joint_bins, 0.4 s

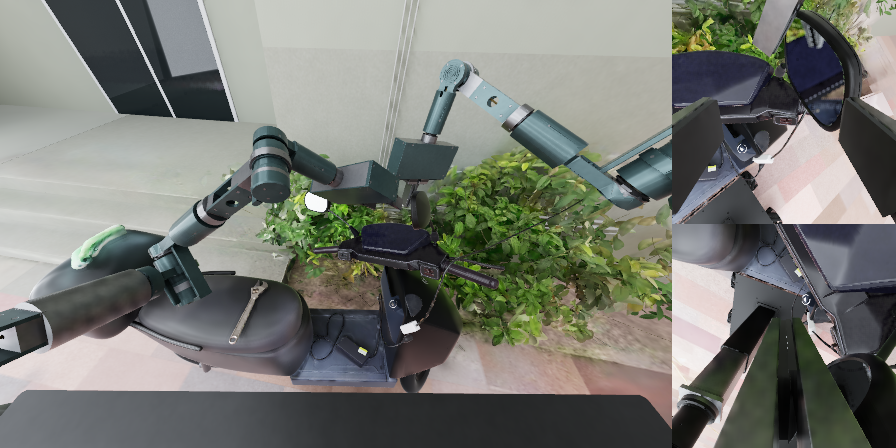R joints 4 77 20 -52 93 112 24, 565 -190 1267, -18 14 -97, 29 -94 -18, 0. L joints -144 -101 152 -106 -33 82 -63, 487 -110 1320, 33 -71 -63, -55 -68 48, 61. Torso joints 216. Base. Camera 108 -1 1624, 72 0 -70, 1 -100 1

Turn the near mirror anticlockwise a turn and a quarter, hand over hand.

145 104 119 97 132 159 167 0 144 159 101 113 92 106 183 196 128 128 128 128
